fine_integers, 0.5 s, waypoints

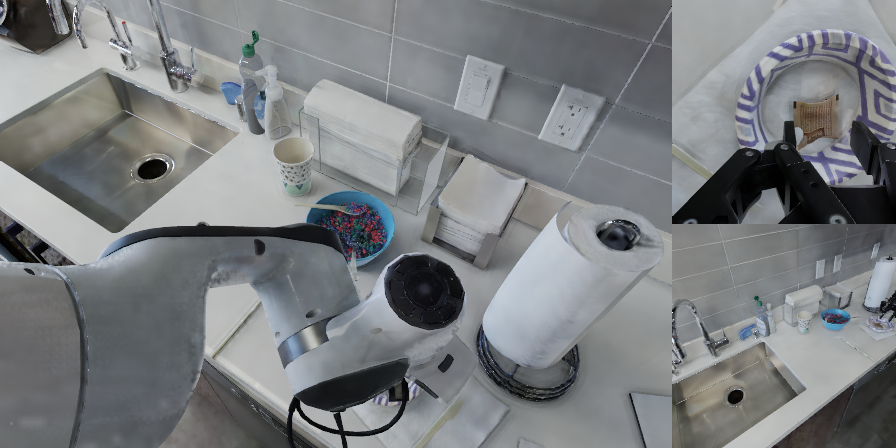R 543 -368 73, 17 11 -98, 77 60 20, 45. Camera 290 -451 724, 51 36 -78, 58 -81 0
54253,-36821,7264,13265,27137,2628,4545

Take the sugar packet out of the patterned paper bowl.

55648,-37056,6664,12517,28595,545,4570
